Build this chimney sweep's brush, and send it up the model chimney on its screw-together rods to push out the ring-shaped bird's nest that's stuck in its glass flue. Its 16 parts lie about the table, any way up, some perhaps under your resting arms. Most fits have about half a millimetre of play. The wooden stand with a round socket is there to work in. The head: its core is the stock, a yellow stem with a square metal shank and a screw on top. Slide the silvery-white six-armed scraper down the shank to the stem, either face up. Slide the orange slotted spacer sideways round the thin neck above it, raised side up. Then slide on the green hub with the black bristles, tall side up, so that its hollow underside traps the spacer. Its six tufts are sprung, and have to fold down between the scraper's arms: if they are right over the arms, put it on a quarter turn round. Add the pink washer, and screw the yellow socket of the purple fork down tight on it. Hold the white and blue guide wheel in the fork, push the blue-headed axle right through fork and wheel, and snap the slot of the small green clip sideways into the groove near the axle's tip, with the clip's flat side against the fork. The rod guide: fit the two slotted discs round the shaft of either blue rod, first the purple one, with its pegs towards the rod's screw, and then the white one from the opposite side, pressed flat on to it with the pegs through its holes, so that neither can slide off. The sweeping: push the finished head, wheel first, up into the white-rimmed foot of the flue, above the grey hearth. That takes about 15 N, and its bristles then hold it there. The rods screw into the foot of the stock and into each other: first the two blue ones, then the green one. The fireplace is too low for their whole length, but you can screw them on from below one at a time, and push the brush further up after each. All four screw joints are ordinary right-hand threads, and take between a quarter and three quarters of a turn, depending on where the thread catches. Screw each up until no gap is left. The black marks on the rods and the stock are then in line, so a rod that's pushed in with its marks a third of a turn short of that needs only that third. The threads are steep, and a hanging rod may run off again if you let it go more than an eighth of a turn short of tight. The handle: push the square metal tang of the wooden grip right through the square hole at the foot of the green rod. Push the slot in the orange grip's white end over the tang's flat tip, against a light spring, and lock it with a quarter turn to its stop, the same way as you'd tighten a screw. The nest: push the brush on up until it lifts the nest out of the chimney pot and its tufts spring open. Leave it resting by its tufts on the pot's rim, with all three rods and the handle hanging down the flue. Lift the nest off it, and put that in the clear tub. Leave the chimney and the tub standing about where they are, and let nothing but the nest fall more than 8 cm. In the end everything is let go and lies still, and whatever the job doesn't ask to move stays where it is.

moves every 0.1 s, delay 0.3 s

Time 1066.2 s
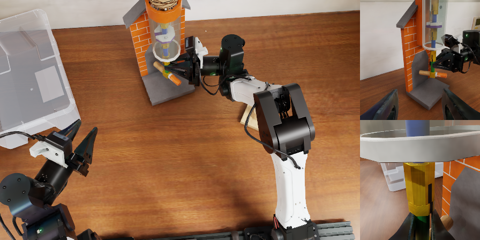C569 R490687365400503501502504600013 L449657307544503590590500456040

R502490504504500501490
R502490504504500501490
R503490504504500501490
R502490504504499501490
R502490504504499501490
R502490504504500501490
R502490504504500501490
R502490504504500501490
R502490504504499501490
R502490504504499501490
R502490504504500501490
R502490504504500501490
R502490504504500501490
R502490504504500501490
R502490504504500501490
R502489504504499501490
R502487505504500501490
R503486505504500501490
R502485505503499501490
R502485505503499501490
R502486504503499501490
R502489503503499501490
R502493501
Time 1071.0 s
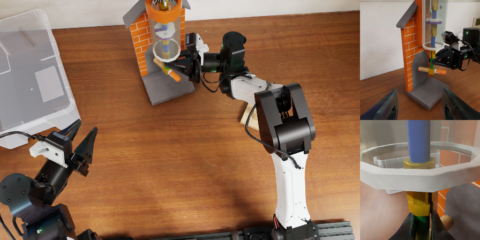C569 R490684366400502502502501600013 L449657307544503590590500456040

R502510501
R501510500
R500509500
R499506499
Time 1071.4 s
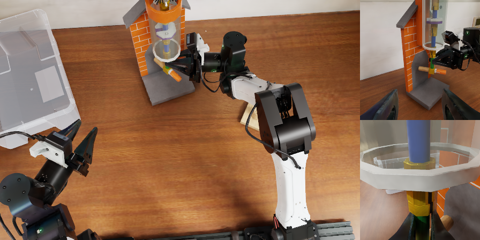C569 R490684366400502502502500600013 L449657307544503590590500456040

R499503499
R499503500
R499503500
R499503500
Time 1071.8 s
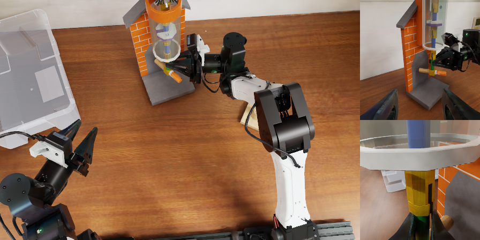C569 R490686366400502501501502600013 L449657307544503590590500456040

R499503500
R499503500
R499503500
R500502500
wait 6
R500501499501500500490
R501501499
R501502499
R501502499
R501503499
R501503499
R501502499
R501502499
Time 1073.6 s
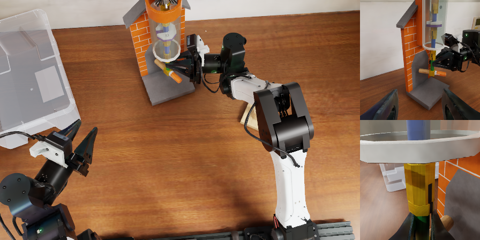C569 R490687366400502501501502600013 L449657307544503590590500456040

hold
hold
hold
hold
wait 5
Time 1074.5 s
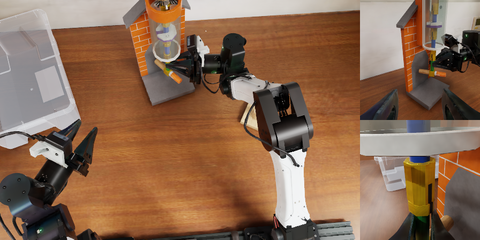C569 R490687367400502501501501600013 L449657307544503590590500456040

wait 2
R500503498
R500505498
R499506498
R499507498
R498508498
R498510498
R498508498
